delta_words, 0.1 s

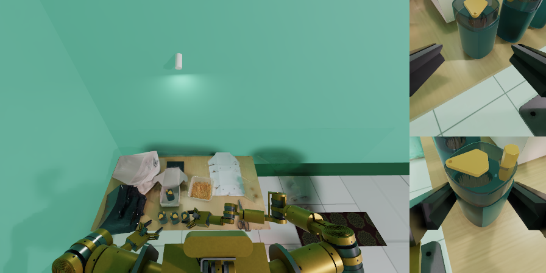R -131 1291 461, -71 64 29, 38 0 93, 62. L -317 1271 405, 38 65 66, 87 0 -49, 80. Camera 1333, 0 72 69, 100 0 0

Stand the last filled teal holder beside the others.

R right 1 down 3 near 1 tipaway 0 close 41 L right 0 tipaway 0
